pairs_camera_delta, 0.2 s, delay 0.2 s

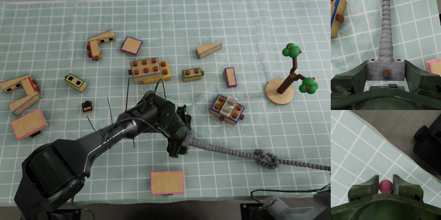R 492 176 788, -2 40 92, -77 57 -27, 24. L 59 89 820, 36 42 84, -18 91 -37, 63. Camera 856, 0 -38 -93

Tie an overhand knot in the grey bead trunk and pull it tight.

R: position x=+20 y=-1 z=+1 rotation rx=+0.6 ry=+1.0 rz=-0.7 grip=-24 | L: position x=+0 y=+0 z=+0 rotation rx=+0.0 ry=+0.0 rz=+0.1 grip=-41
